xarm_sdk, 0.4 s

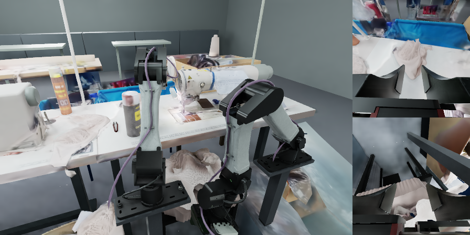R -2 71 -178, 1 32 -95, 7 95 32, 84. L 611 119 136, 95 19 -23, 19 -98 0, 46. Camera -394 322 480, 83 -31 -46, -35 -94 0
right.set_servo_cartesian([-2.4, 70.6, -178.0, 161.5, -0.6, 175.9])
right.set_gripper_position(820)
left.set_servo_cartesian([610.8, 119.0, 135.5, -179.4, -76.5, 10.4])
left.set_gripper_position(446)

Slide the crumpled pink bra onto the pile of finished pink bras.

right.set_servo_cartesian([-2.2, 70.5, -177.9, 161.5, -0.6, 175.9])
right.set_gripper_position(829)
left.set_servo_cartesian([665.6, 102.6, 124.9, -179.3, -76.8, 6.1])
left.set_gripper_position(184)
